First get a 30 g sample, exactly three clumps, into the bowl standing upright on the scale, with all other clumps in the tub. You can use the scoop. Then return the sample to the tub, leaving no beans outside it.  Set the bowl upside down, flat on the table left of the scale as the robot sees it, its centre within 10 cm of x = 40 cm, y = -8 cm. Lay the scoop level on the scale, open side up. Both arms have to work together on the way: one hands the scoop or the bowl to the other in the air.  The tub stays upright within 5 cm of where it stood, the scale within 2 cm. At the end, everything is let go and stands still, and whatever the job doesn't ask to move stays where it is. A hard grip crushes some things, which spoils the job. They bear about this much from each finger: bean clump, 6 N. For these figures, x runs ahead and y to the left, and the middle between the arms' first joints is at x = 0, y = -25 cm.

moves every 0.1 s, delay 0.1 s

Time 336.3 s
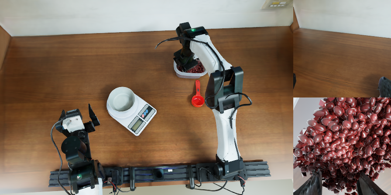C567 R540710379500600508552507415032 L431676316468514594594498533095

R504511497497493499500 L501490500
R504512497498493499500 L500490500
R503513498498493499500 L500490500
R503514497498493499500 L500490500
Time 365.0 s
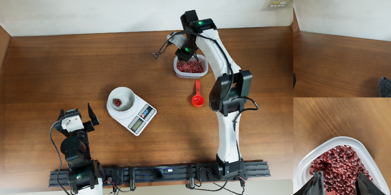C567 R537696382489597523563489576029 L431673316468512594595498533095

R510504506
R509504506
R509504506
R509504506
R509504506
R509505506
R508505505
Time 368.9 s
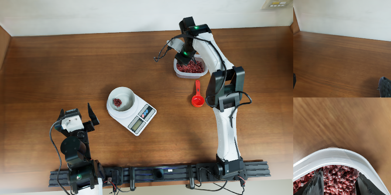C567 R539709385492598519563490577029 L431673316468512594595498533095

R500515493496504501500
R500514493496505501500
R499513493496506501500
R500513493496507501500
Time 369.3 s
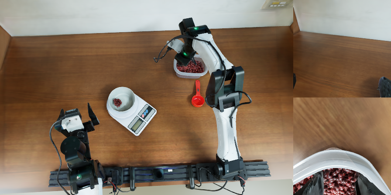C567 R539710385492598519565491576029 L431673316468512594595498533095

R500514493496508501500
R499513493496508501500
R500515493496508501500
R499516493496507501500
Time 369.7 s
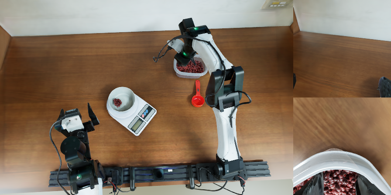C567 R539710385492598519569491572029 L431673316468512594595498533095

R500515493496507501500
R500515493496507501500
R500515492496507501500
R500516492496507501500
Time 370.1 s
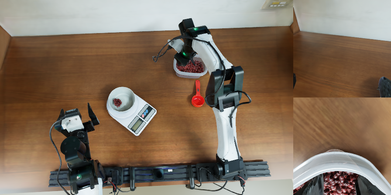C567 R539711385492598519572492569029 L431673316468512594595498533095

R500515492496508501500
R500513492496508501500
R500513492496508501500
R500514492496507501500
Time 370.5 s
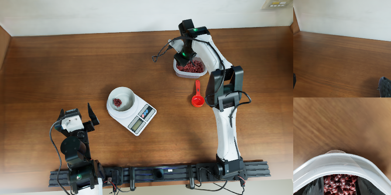C567 R539712385492598520576493565029 L431673316468512594595498533095

R500515492496507501500
R499514492496507501500
R499514492496508501500
R499514492496508502500
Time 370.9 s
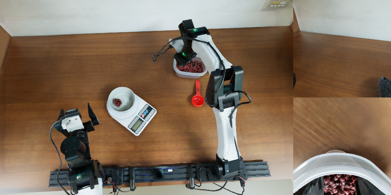C567 R539712386493598520579493561029 L431673316468512594595498533095

R499514492496507502500
R498513492496507502500
R499513492496507501500
R499513492496508501500
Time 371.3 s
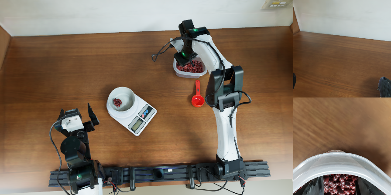C567 R539712386493598520582494556029 L431673316468512594595498533095

R498513492496506501500
R498513492496504501500
R498513492496503501500
R498514492496503501500
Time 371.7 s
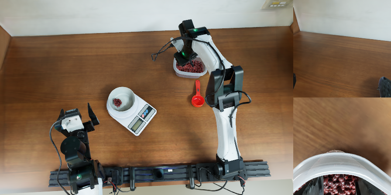C567 R539712386494598520584495553029 L431673316468512594595498533095

R498514492496502501491
R498515492496502501491
R498514491496502501495
R498514491495502501500
